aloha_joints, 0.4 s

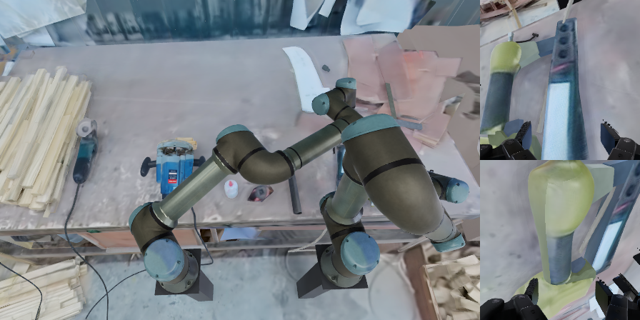R joints 8 -96 144 -129 -45 -63, 358 -538 96, 68 22 -70, 20 86 46, 68. L joints 32 -24 27 -85 -118 -37, 457 -404 78, -46 -13 -88, 25 93 -27, 80. Camera -188 49 1080, 53 1 -85, -3 -100 -3
[0.559, -0.424, 0.468, -1.476, -2.057, -0.645, 0.91, 0.135, -1.674, 2.521, -2.257, -0.794, -1.092, 0.77]

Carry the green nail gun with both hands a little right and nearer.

[0.548, -0.446, 0.548, -1.546, -2.059, -0.657, 0.92, 0.165, -1.594, 2.547, -2.390, -0.789, -1.052, 0.77]
